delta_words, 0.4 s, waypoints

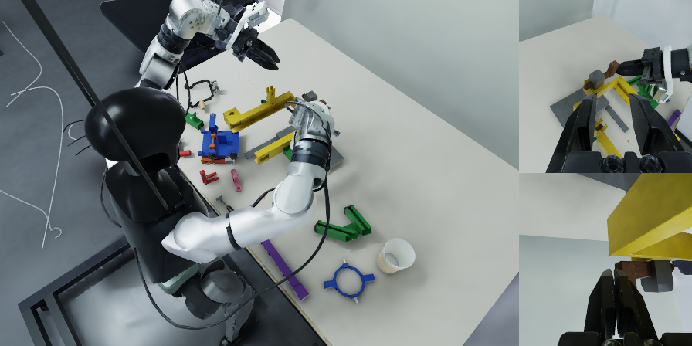R 156 580 523, 37 66 65, -84 -6 54, 0. L 36 479 584, 84 49 -23, -14 -22 -96, 30. Camera 824, 0 85 52, 100 0 0

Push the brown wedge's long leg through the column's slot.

R left 3 up 1 away 7 tipnear 3 tipright 1 L right 0 open 1
